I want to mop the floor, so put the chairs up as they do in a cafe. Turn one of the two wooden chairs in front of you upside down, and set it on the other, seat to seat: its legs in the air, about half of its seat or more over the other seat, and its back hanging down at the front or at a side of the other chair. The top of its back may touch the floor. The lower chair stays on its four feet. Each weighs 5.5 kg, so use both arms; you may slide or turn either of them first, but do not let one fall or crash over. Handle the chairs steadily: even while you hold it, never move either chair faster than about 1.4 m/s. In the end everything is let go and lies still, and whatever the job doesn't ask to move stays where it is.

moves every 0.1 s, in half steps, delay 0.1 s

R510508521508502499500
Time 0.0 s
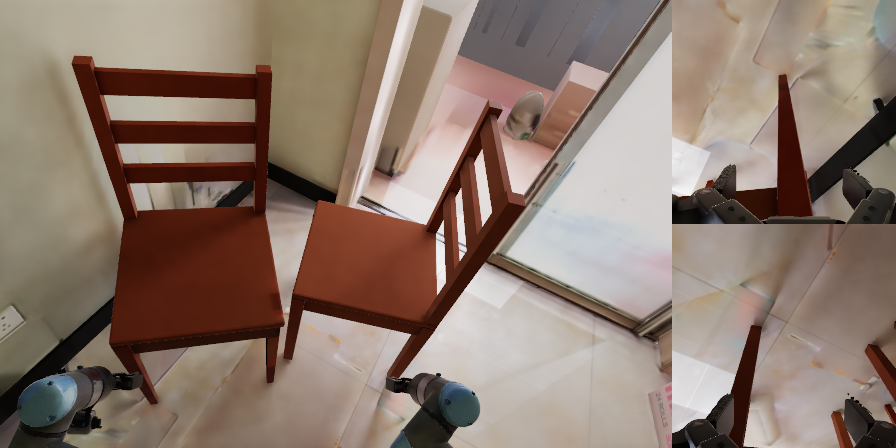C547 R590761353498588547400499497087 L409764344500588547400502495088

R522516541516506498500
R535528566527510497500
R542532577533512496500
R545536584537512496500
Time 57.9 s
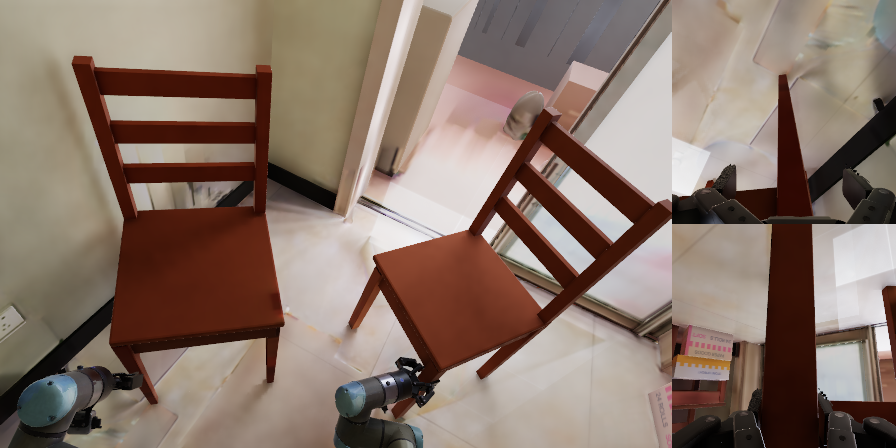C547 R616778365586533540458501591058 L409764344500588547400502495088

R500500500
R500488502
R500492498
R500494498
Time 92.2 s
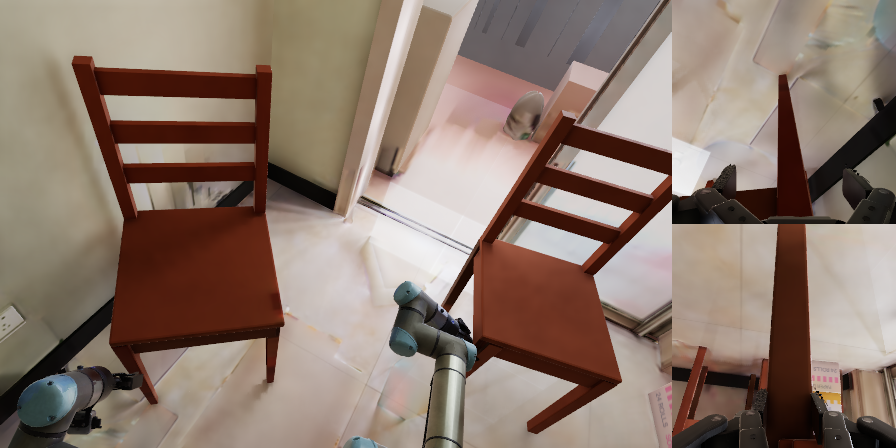C547 R653774381582551475526506596037 L409764344500588547400502495088

R514488481502496498490
R514488481
R514488481502496498490
R512488485
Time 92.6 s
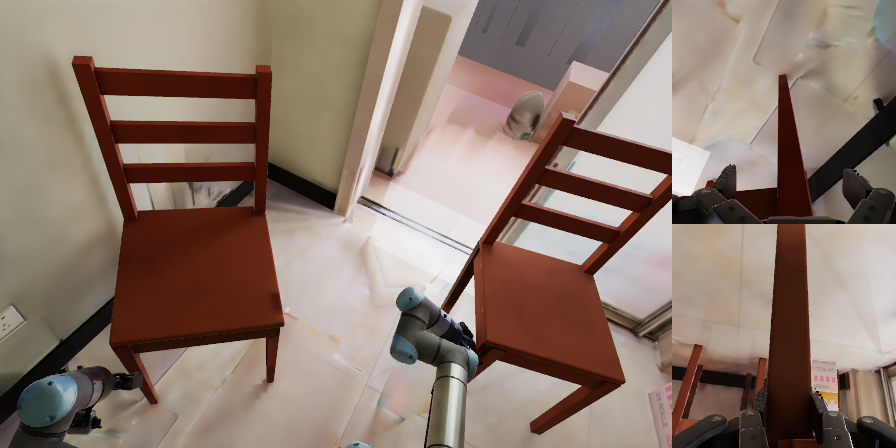C547 R654774379583551477523506597037 L409764344500588547400502495088

R512488487
R510488487502498498490
R510490485
R507490489
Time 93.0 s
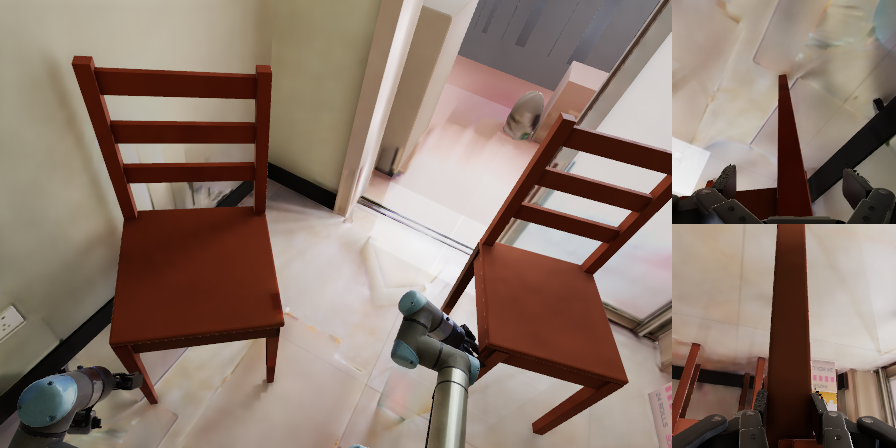C547 R656774377583551478522506597037 L409764344500588547400502495088

R507488493
R509488491502498498490
R509488489
R509490489
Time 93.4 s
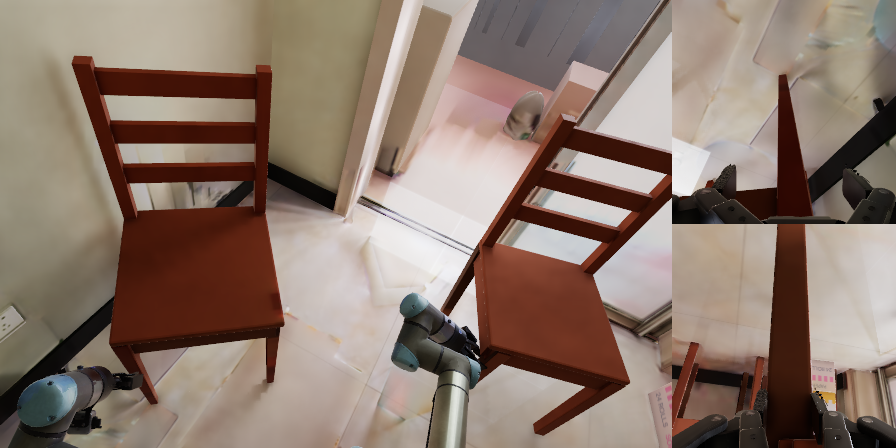C547 R657774375584551479520506598037 L409764344500588547400502495088

R507488493
R507488491502500498490
R507490493
R507490491502498498490
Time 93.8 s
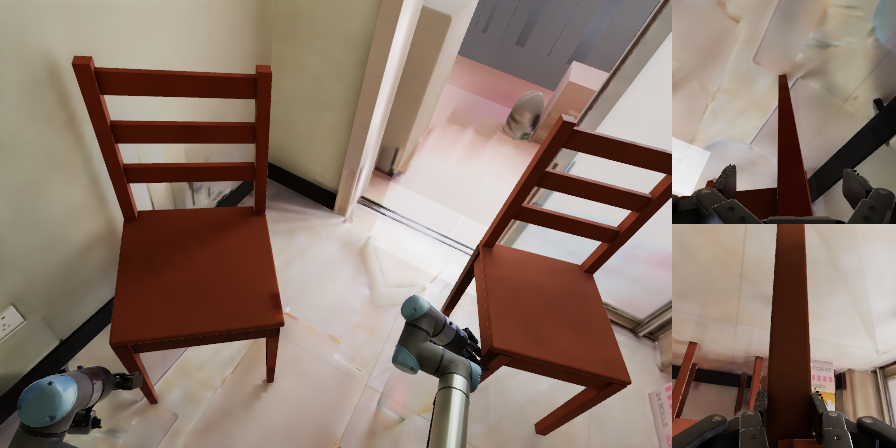C547 R657774375584551480520506598037 L409764344500588547400502495088

R507488493
R505490492
R505488492
R505490492
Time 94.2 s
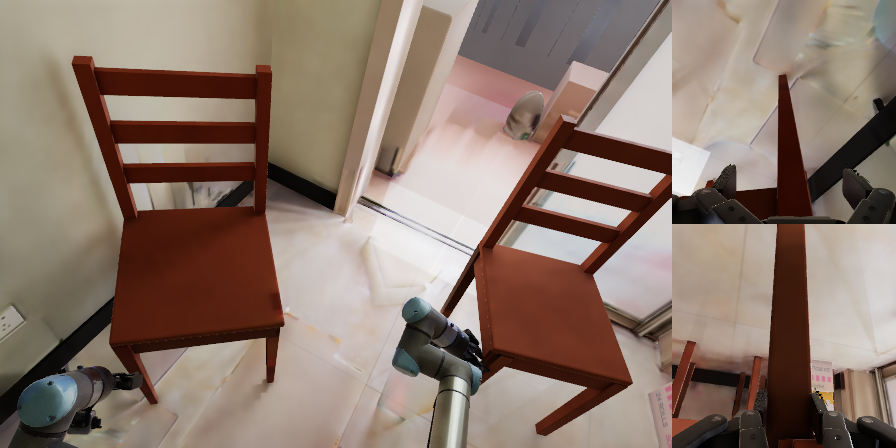C547 R658774374584551481519506598037 L409764344500588547400502495088

R507488493
R505488492502500496490
R507488493
R507488493502498498490
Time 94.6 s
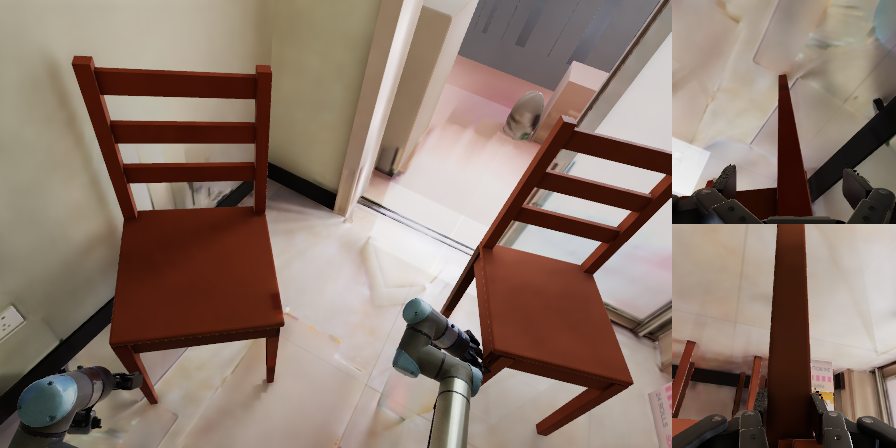C547 R658774373584551481519506598037 L409764344500588547400502495088

R507488493
R505490492
R503490494
R504488496
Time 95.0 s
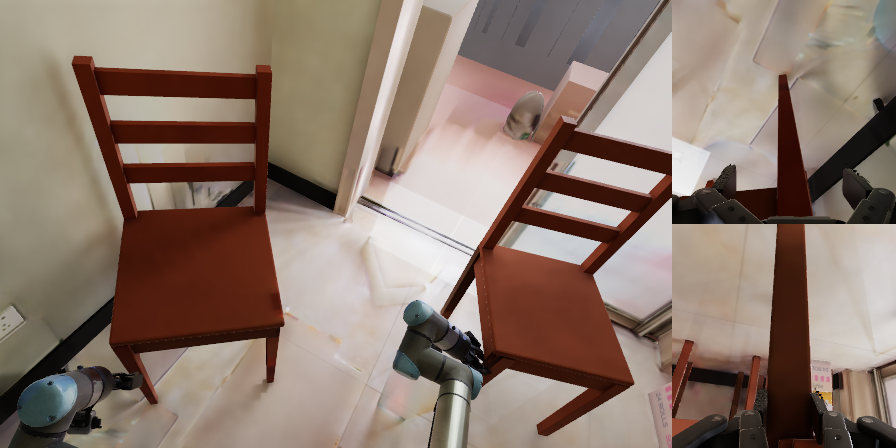C547 R659774373584551482518506598037 L409764344500588547400502495088

R502488496
R502488496
R502490496
R502490496
R502490496
R502490498
R502490498
R502490498
R502490498
R502490498
R502490498
R502490498
R505488494
R507488493502498498490
R510490487
R512490485502496498490
R516490480500496498490
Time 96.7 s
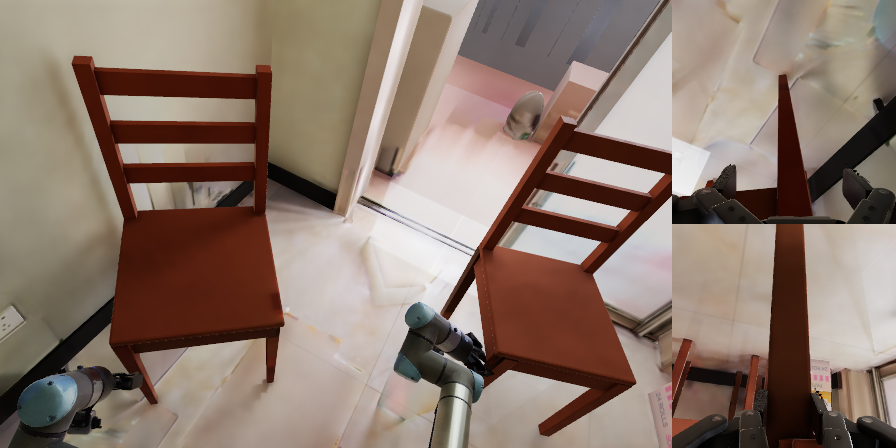C547 R660774371584551483516506598037 L409764344500588547400502495088

R521490478500494498490
R521492476502494498490
R521492476502494498490
R521492476502494498490
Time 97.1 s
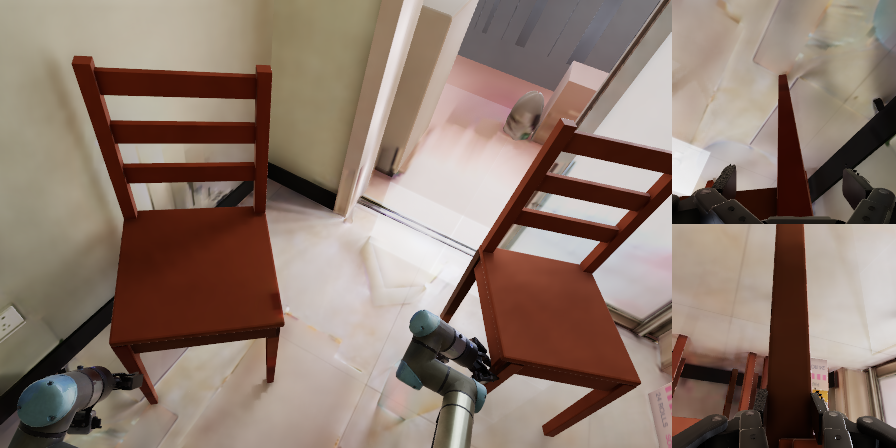C547 R664773367585551486512506599037 L409764344500588547400502495088

R521492476502494498490
R521492476502492500490
R521492478502492500490
R523490478502494498490
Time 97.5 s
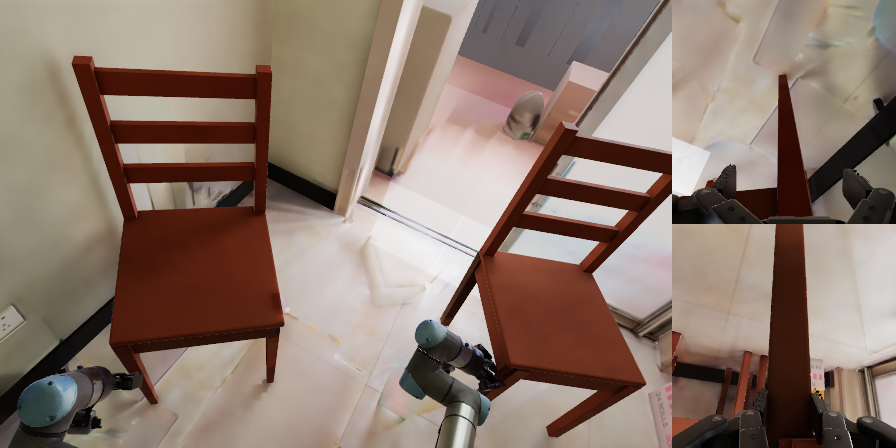C547 R667773363585551491507506600037 L409764344500588547400502495088

R523492478502494498490
R523492478
R521494478502494498490
R521492478502494498490
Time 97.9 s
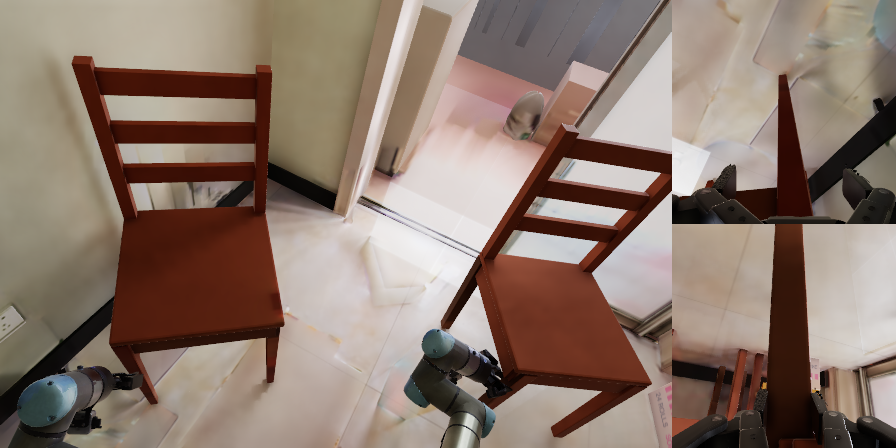C547 R671773360586551494504506600037 L409764344500588547400502495088

R523494478502494498490
R523492478500494500490
R523492478502494498490
R523492478500494498490
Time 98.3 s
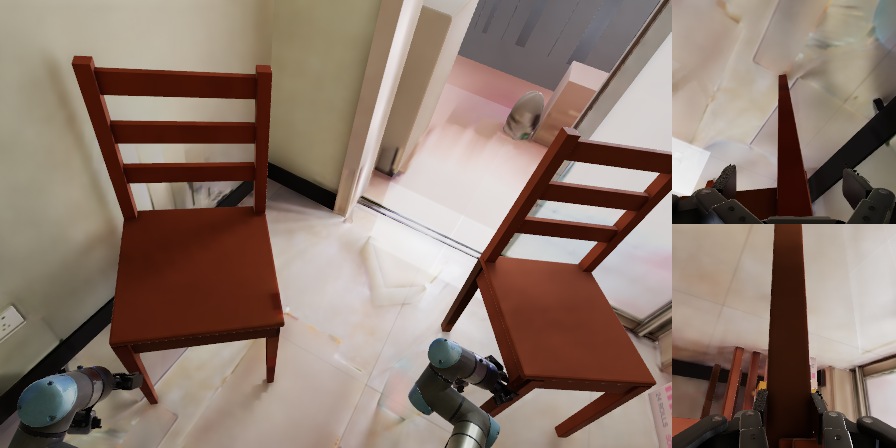C547 R675773356586551497500506600037 L409764344500588547400502495088

R524492481502494498490
R524492481502494498490
R524494481502494498490
R522494480502494498490
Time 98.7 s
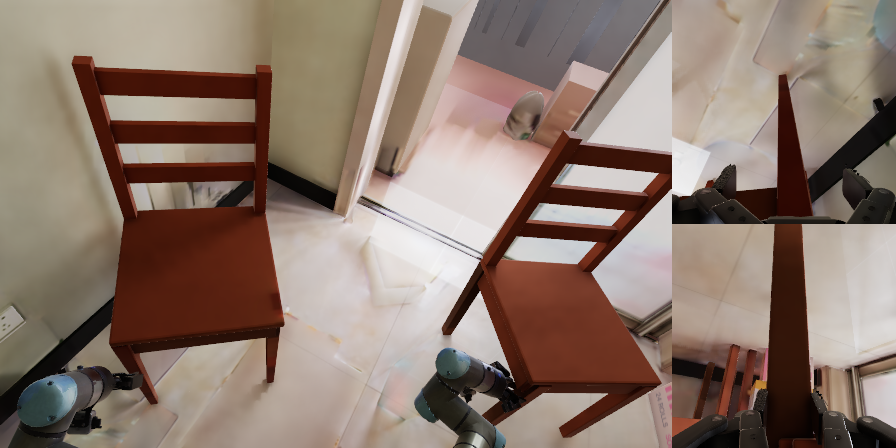C547 R679773353586551501496506600037 L409764344500588547400502495088

R522492482500494500490
R524494481502494500490
R524492483502494498490
R524494481502494498490
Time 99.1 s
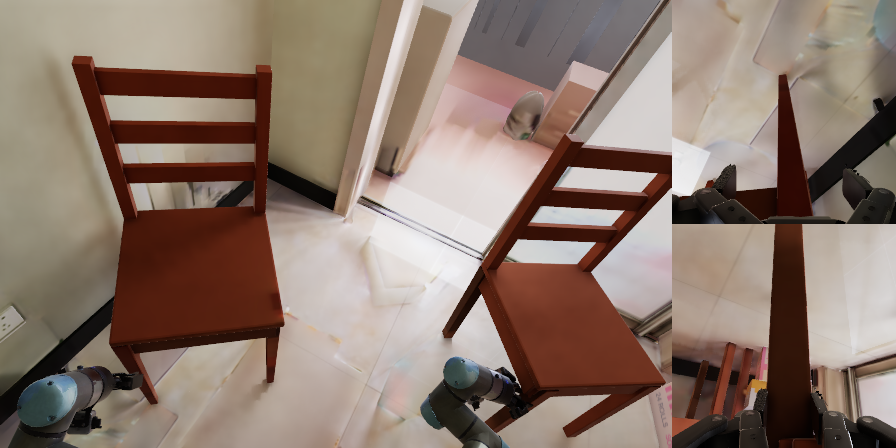C547 R683773350586551504492506600037 L409764344500588547400502495088

R524492483500494498490
R524492483500494498490
R524492483502494498490
R524492483502494498490
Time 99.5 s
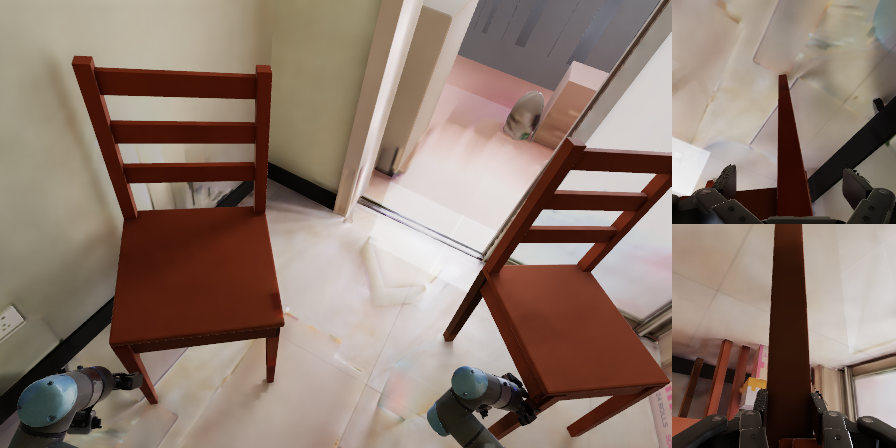C547 R687773347586551507488506599037 L409764344500588547400502495088

R524492483502494498490
R526492485502494498490
R526492483502494498490
R526492485502494498490
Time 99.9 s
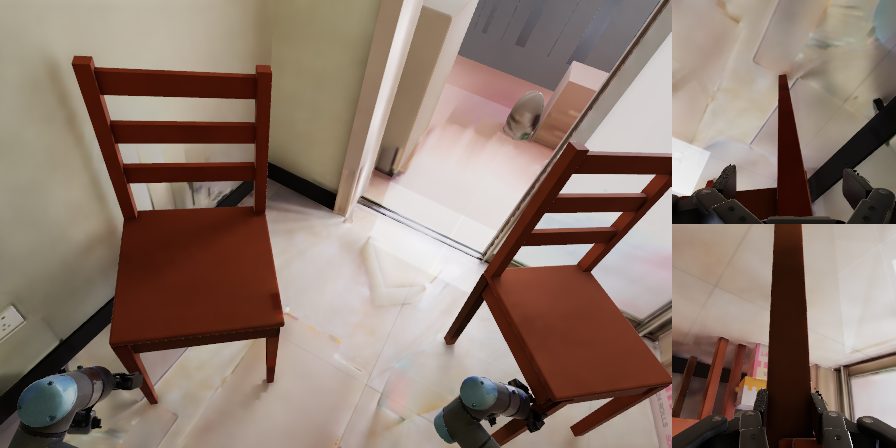C547 R692773344585551511484505599037 L409764344500588547400502495088

R522492486500494498490
R515492490
R513492491500496498490
R515492492
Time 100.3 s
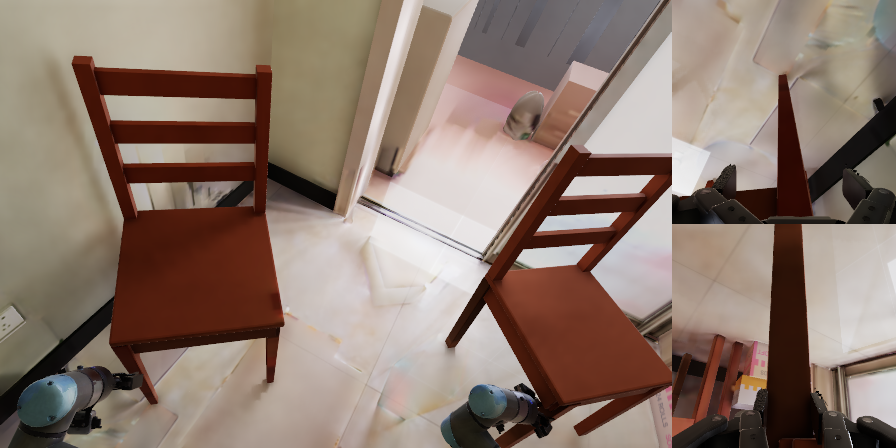C547 R695773342585551513481506598037 L409764344500588547400502495088

R517492490502496498490
R511492493
R511492493502496498490
R511490495
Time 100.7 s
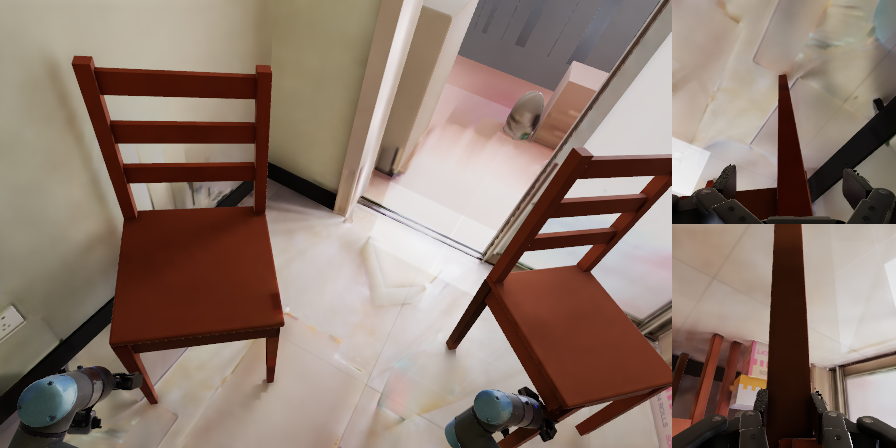C547 R697773341584552515480506598037 L409764344500588547400502495088

R513490493
R511490495500498498490
R511490495
R511490495500496498490
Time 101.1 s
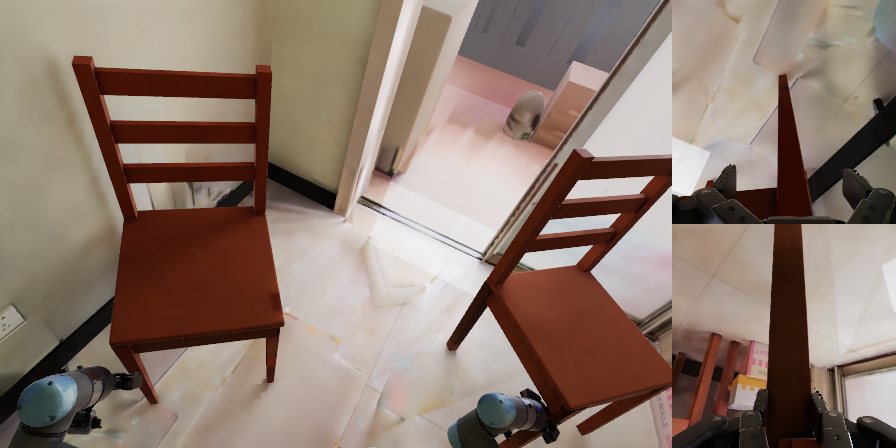C547 R699773340584552516478506597037 L409764344500588547400502495088

R511490495
R508490497
R506490499
R506490497
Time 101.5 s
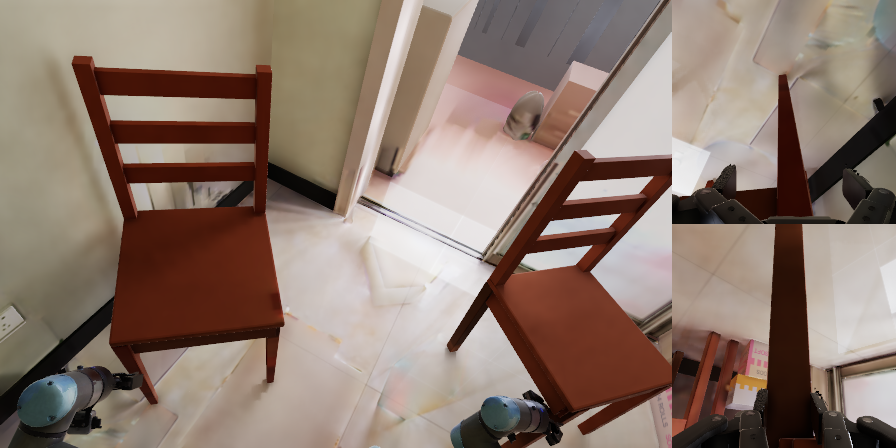C547 R700773339584552517477506597037 L409764344500588547400502495088

R508490497502498496490
R508490497
R508490497
R506492497
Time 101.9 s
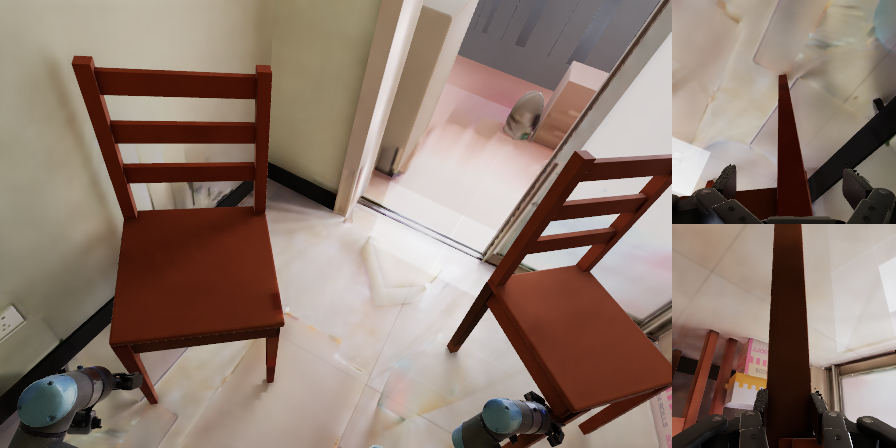C547 R701773339584551518476506597037 L409764344500588547400502495088

R506492497
R506492497502498498490
R506490497
R506490497
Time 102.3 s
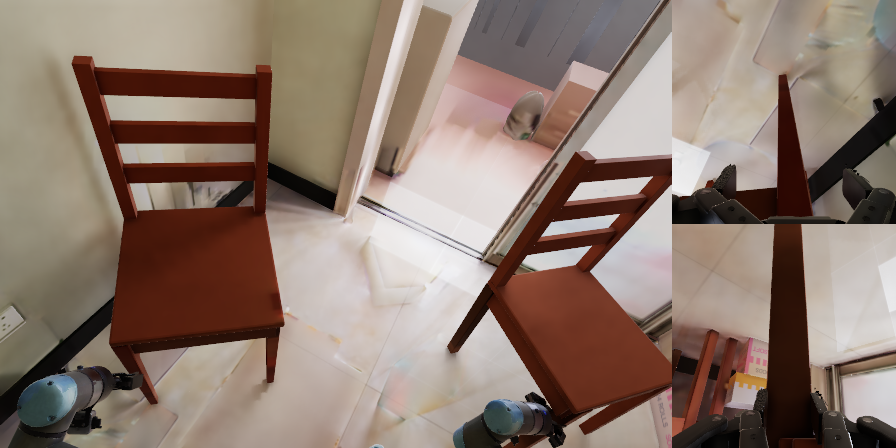C547 R702773338584551519475505597037 L409764344500588547400502495088

R504490498
R506490499
R504490498
R504490500
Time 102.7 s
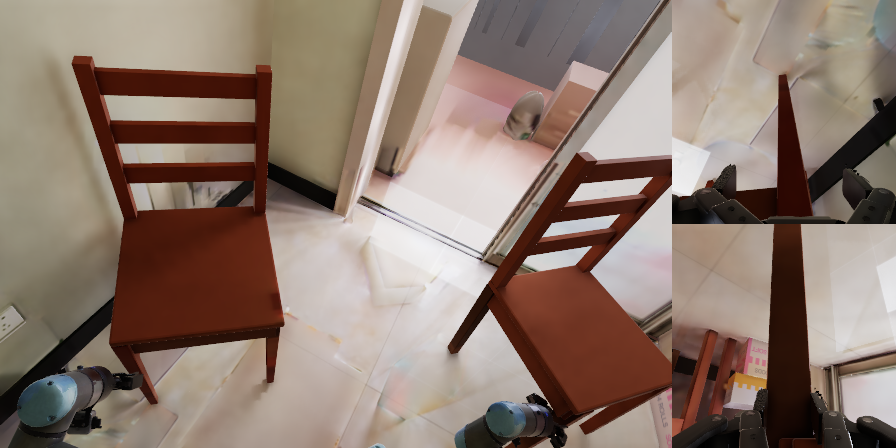C547 R703773338584551519475505597037 L409764344500588547400502495088

R504490500
R504490500
R502490500
R502490500
R502492500
R502492500
R502492500
R502492500
R502492500
R502492500
R502492500
R502492500
R502492498
R502492498
R504494496500498498490
R509494495
R513494493500494498490
R517494492
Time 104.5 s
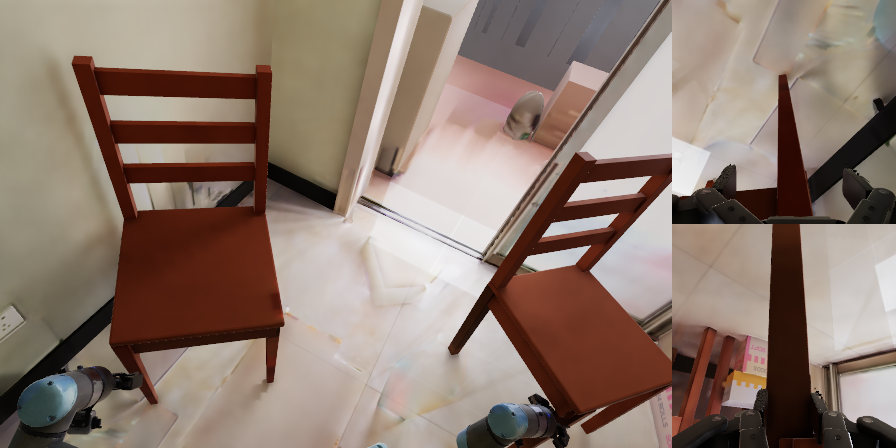C547 R704773337584551521473505596037 L409764344500588547400502495088

R523496489500494500490
R525496489498494500490
R530496485498492500490
R530496487500492498490
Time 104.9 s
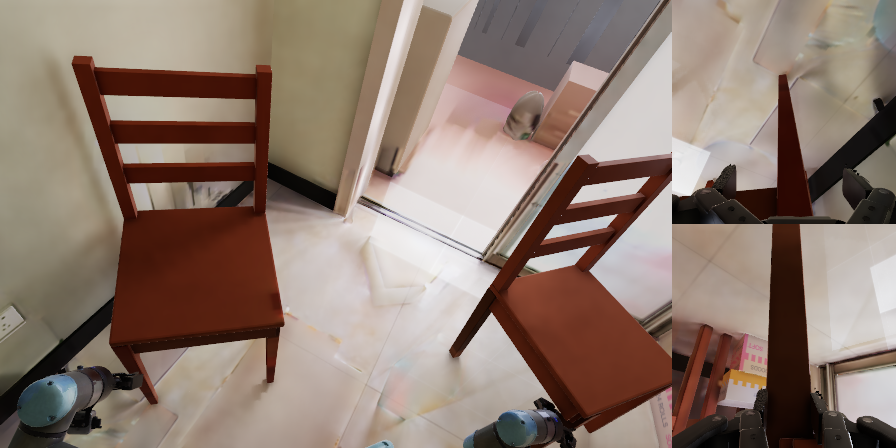C547 R708772335583551524469506595037 L409764344500588547400502495088

R530498487500492498490
R529496489500492498490
R529496489500492500490
R529498489500492500490
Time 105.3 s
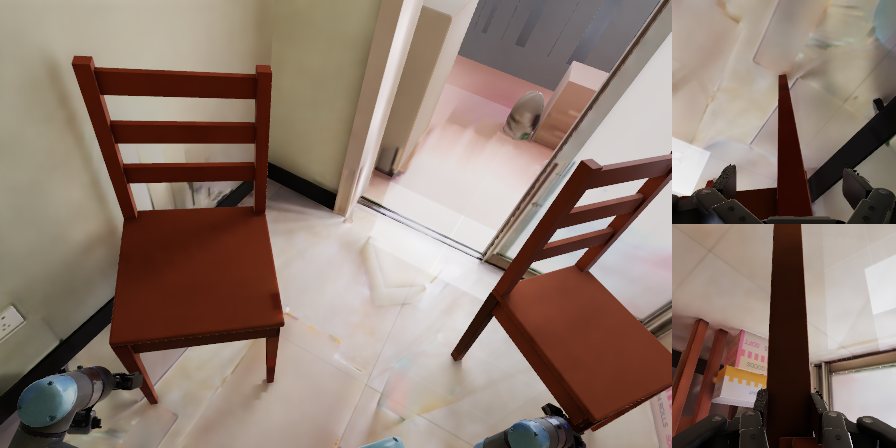C547 R714772333582551528464506593037 L409764344500588547400502495088

R529498489500492500490
R529498491500492500490
R529498491500494500490
R529498491500494500490
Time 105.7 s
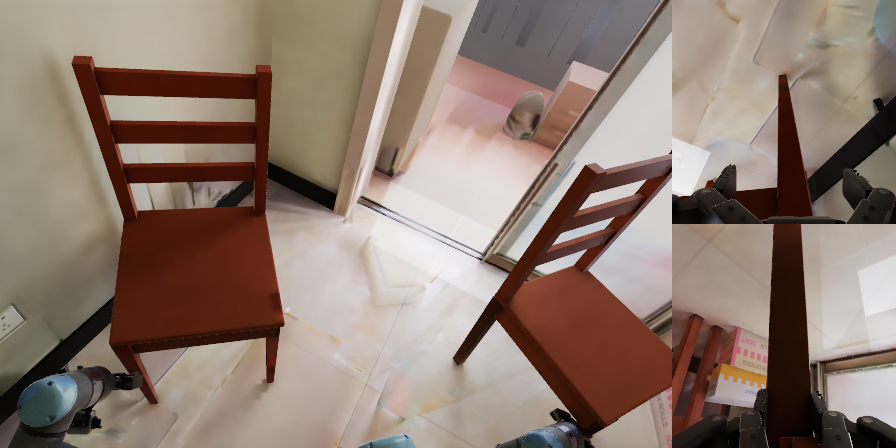C547 R719772331580551532460506592037 L409764344500588547400502495088

R529500491500494500490
R531500491500492500490
R531500491500492500490
R529500493500492500490
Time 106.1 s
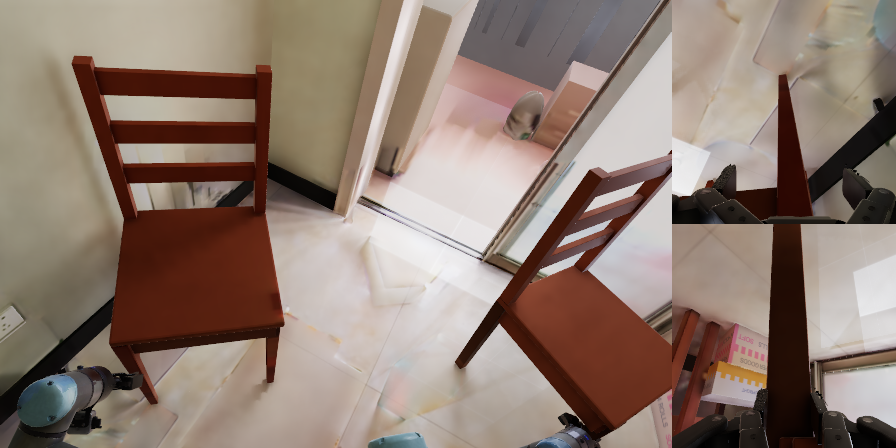C547 R724772330579551535457506590037 L409764344500588547400502495088

R529500493500494500490
R529500493500494500490
R531500493500494500490
R531502493500492500490
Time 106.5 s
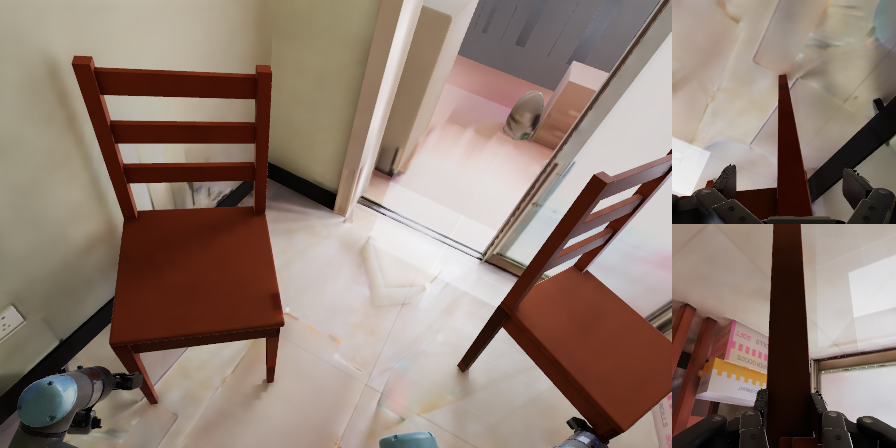C547 R729772328577551538453506588037 L409764344500588547400502495088

R531500495500492500490
R529500495500492500490
R529500495500492500490
R529500495502492500490
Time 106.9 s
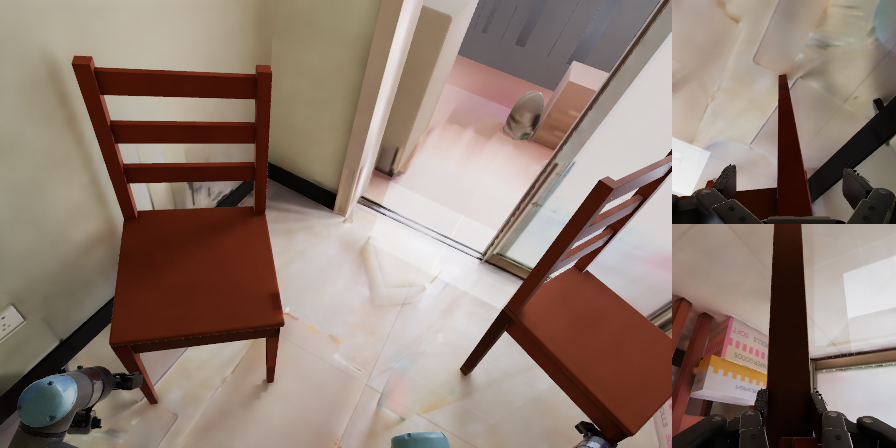C547 R735772327576551541449506586037 L409764344500588547400502495088

R531500495502494500490
R530500497500494500490
R530500497500494500490
R531502495500492502490
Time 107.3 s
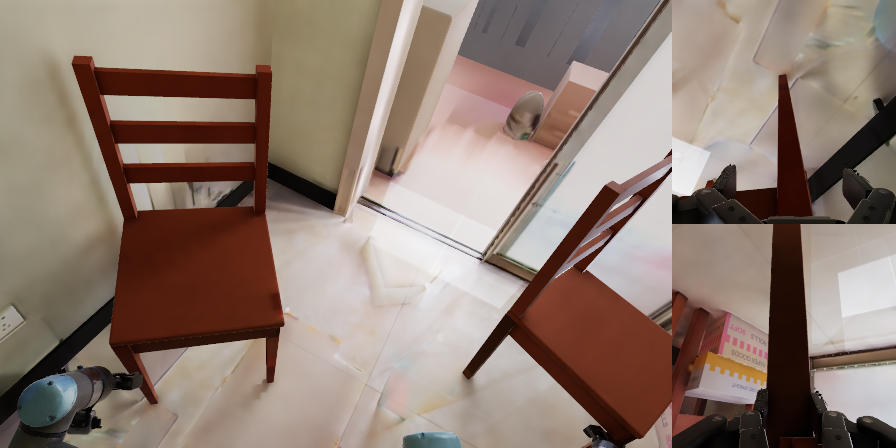C547 R740772326574550544446506584037 L409764344500588547400502495088

R530502497500492502490
R530500497500492500490
R528498499500492500490
R528500497502492500490
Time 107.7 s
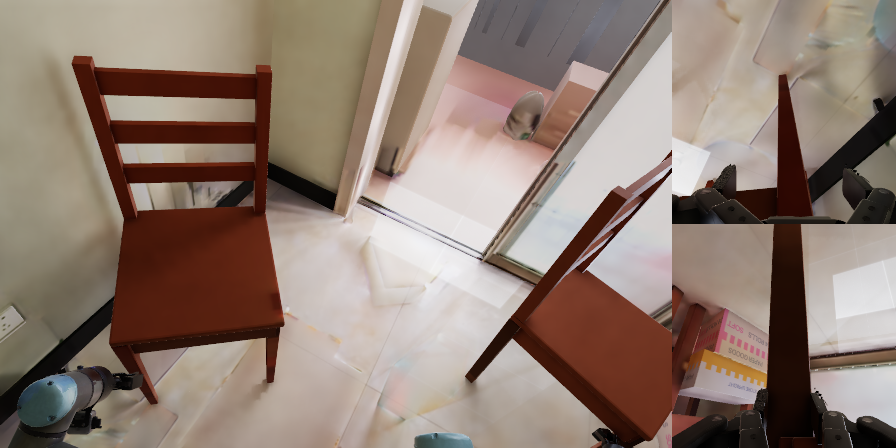C547 R746773325572551547442506582037 L409764344500588547400502495088

R528500499500492500490
R528500499502494500490
R520500500
R518500500500496500490
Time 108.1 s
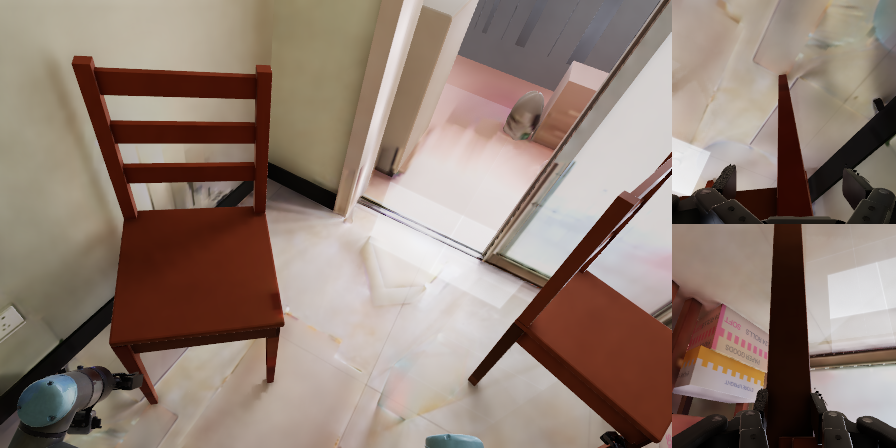C547 R751773325570551550439505579037 L409764344500588547400502495088

R516500500500496500490
R520500500500494500490
R512500501
R510500501
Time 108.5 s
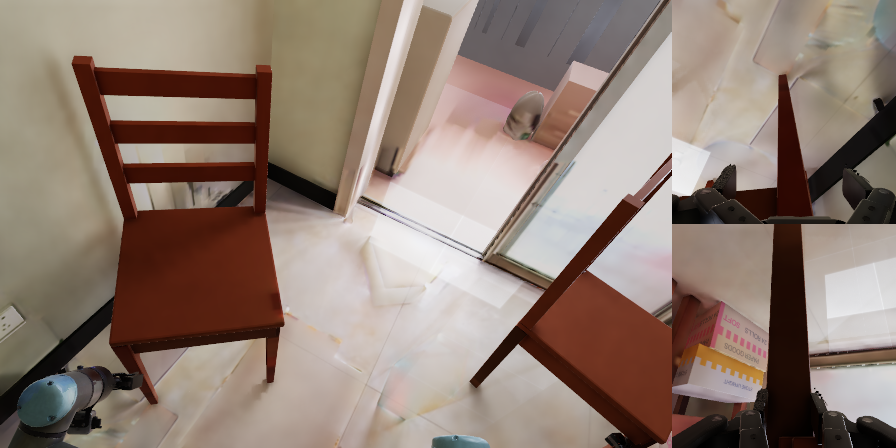C547 R754773325569551552438506578037 L409764344500588547400502495088

R510500501500496500490
R514500502
R514500502
R510498503
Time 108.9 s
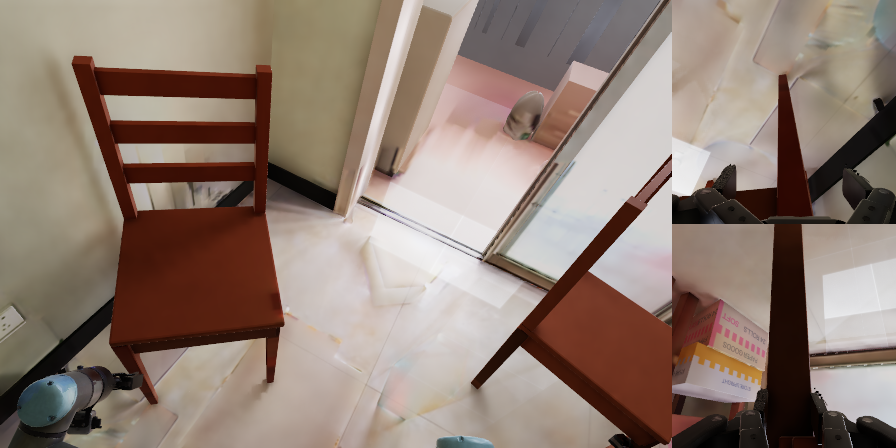C547 R756773325568551553436506577037 L409764344500588547400502495088

R508500503500496500490
R508500503
R508500503
R508500503
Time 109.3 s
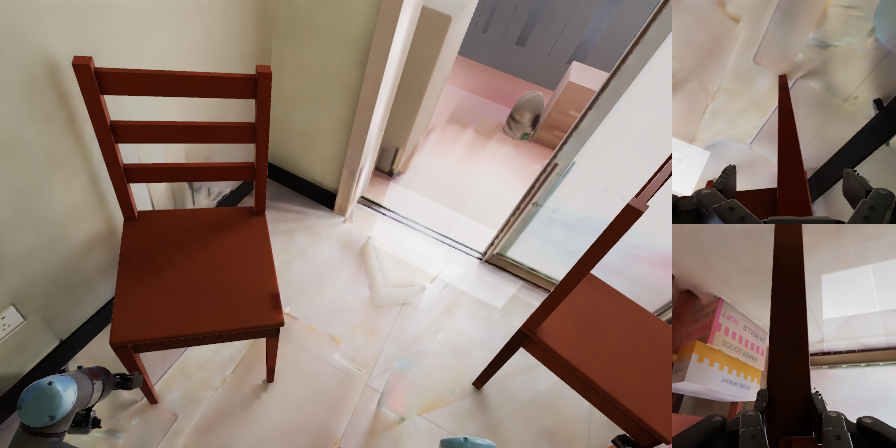C547 R758773325568550554435506576037 L409764344500588547400502495088

R506500501502498502490
R506500503
R504502502
R504500502
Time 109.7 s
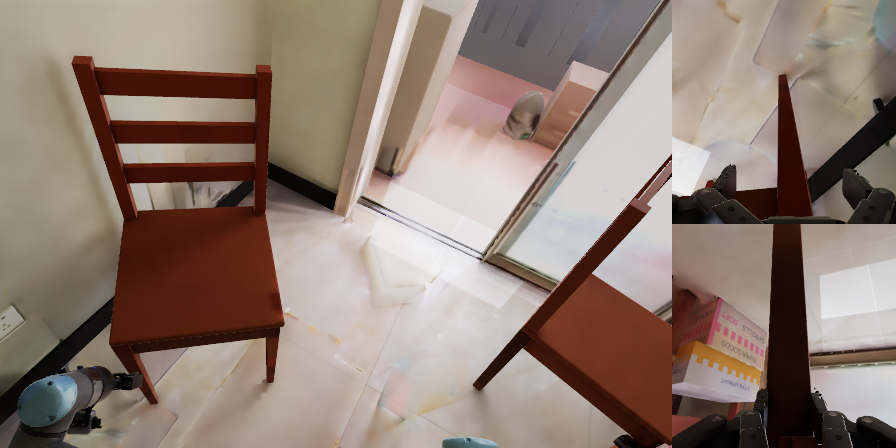C547 R759773324567551554435505576037 L409764344500588547400502495088

R504500502500498500490
R506500503
R504500502
R504500502500496500490
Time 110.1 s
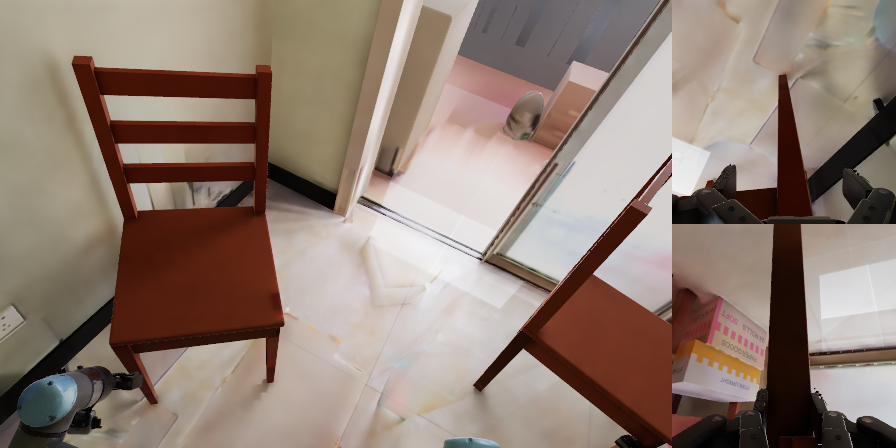C547 R760773325567551554435506575037 L409764344500588547400502495088

R504500502
R506500503
R504500502
hold
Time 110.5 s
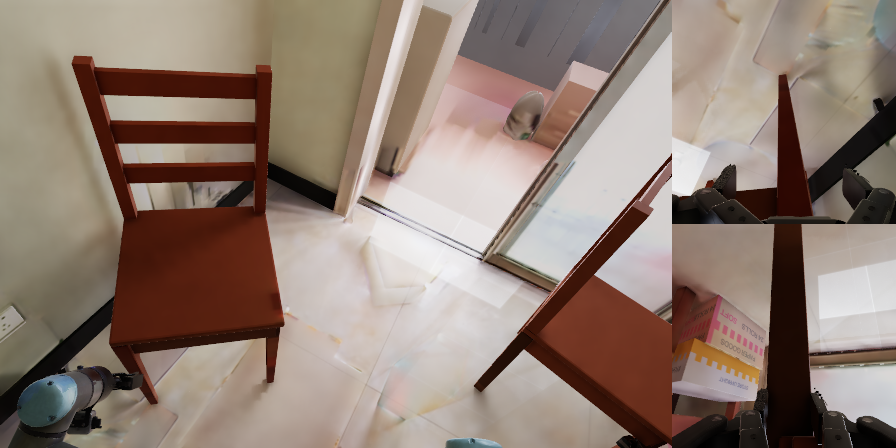C547 R761773324566551555434506575037 L409764344500588547400502495088

R502500502
hold
hold
hold
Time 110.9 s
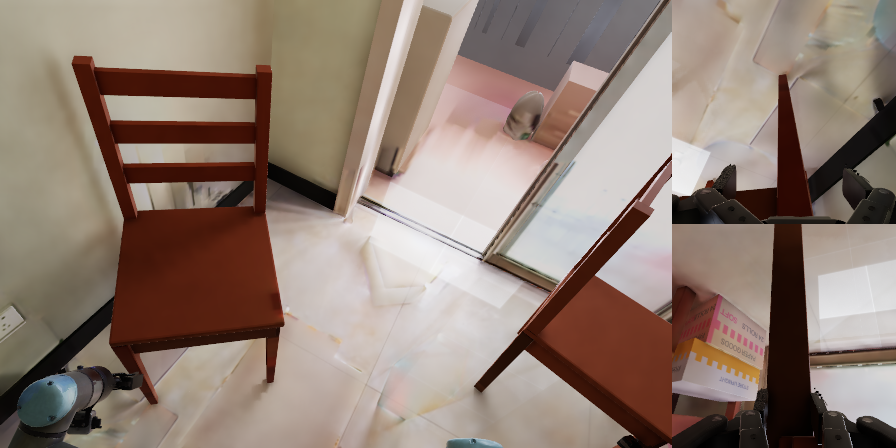C547 R761773324566551555433505574037 L409764344500588547400502495088

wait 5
R500502502
R504502500502498500490
R506502501
R512502501500494500490
R516502502
R522504500500492500490
R524504501
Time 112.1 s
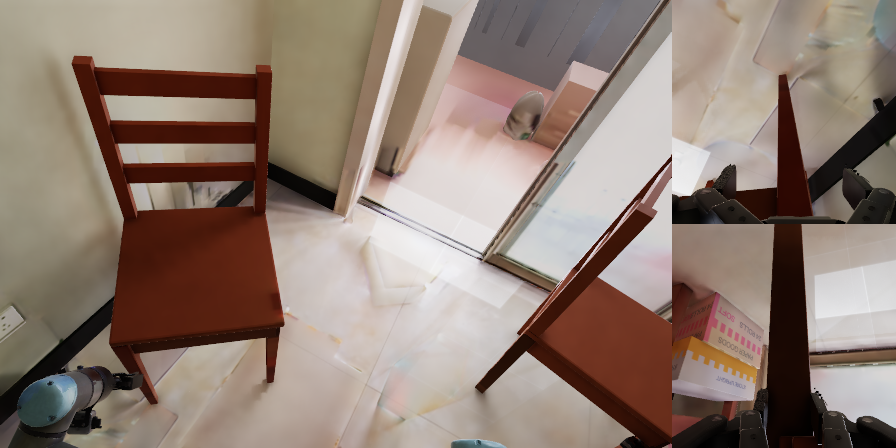C547 R764773324564551557431505572037 L409764344500588547400502495088

R526504501500492500490
R528502503500494500490
R528504503500492500490
R526504503500494500490
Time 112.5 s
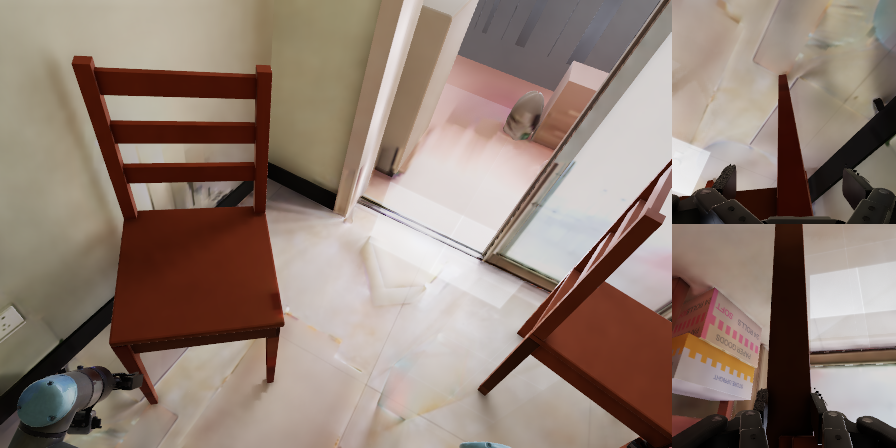C547 R769774324562550560428505570037 L409764344500588547400502495088

R526502503500492500490
R526502503500492500490
R528502503500492500490
R526504503
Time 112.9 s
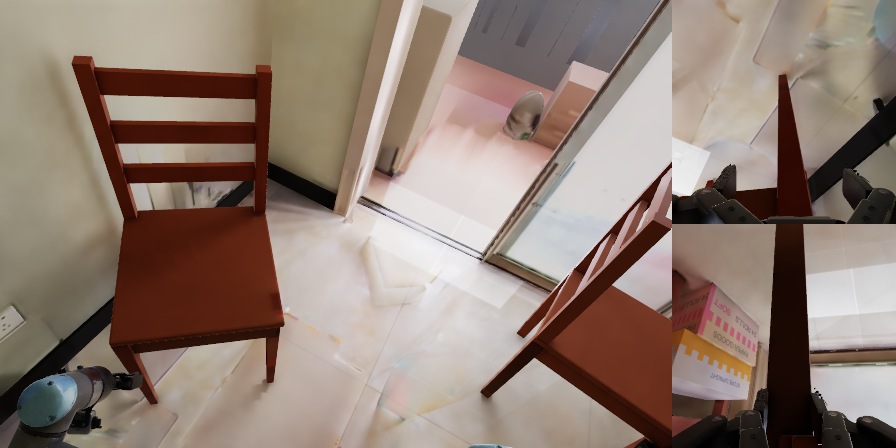C547 R774774325559551563425505566037 L409764344500588547400502495088

R526502503500494500490
R526504503
R528502505502492502490
R528502505502494500490
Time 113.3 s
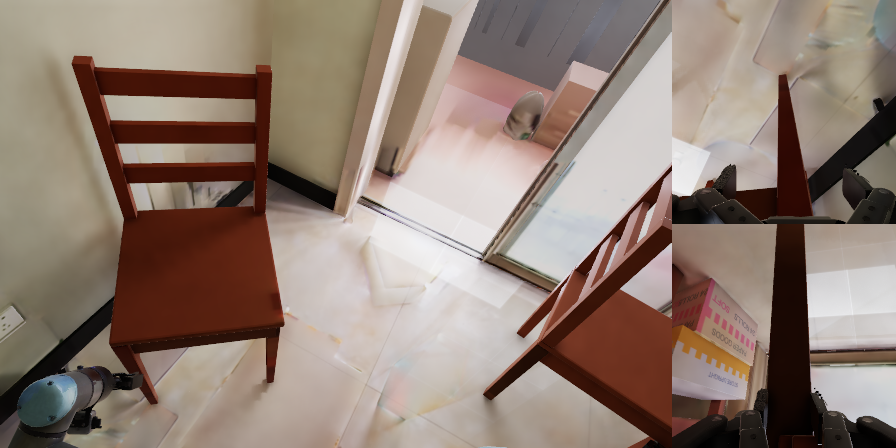C547 R778774325557551565423505564036 L409764344500588547400502495088

R526502505502492500490
R526502505
R526502505500494500490
R526502505500494502490
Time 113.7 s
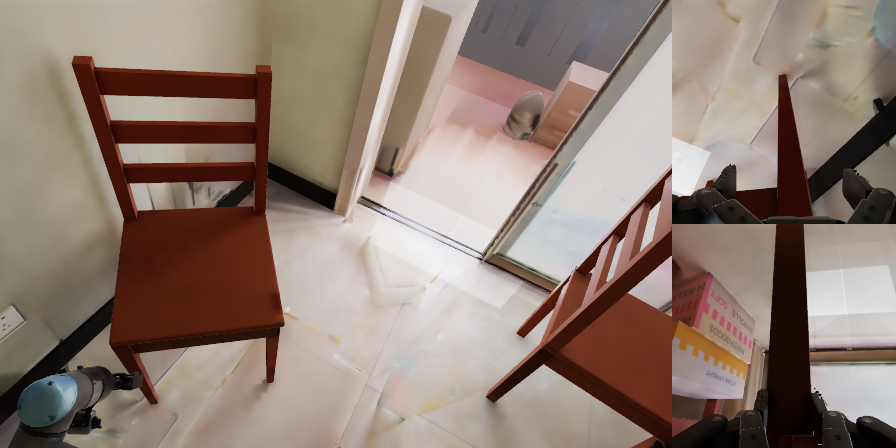C547 R783775326555550567421504561036 L409764344500588547400502495088

R525502507500494502490
R525502507500494500490
R525502507500494500490
R525502507500492500490
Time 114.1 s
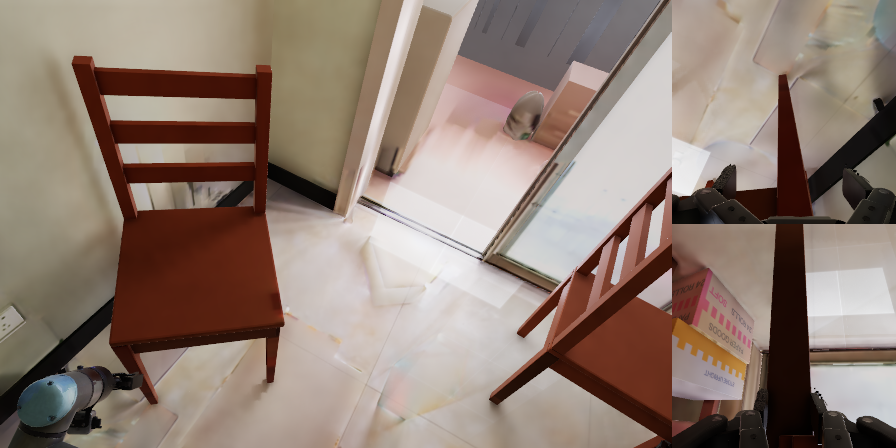C547 R788775326552551569419504558036 L409764344500588547400502495088

R525502509502494500490
R525502509502494500490
R525502509500494500490
R527502509500494502490
